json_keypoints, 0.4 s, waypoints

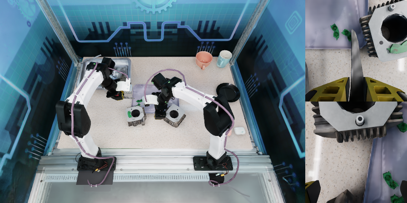R 276 -4 110, -6 39 -92, 99 13 -1, 92. L 327 176 169, 1 -37 -93, -100 4 -3, 17. Camera -169 2 960, 50 1 -86, 0 -100 -1
{"right": {"points": [282.8, -50.4, 220.1, 220.1, -11.3, 110.1, 331.5, 3.6, 109.3]}, "left": {"points": [325.5, 220.2, 280.3, 308.3, 176.9, 168.2, 345.3, 175.3, 169.2]}}

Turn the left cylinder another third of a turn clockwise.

{"right": {"points": [287.5, -34.3, 210.2, 219.1, 12.2, 106.5, 329.7, 35.2, 105.4]}, "left": {"points": [326.6, 219.5, 278.8, 317.6, 175.5, 167.1, 337.6, 174.6, 167.6]}}
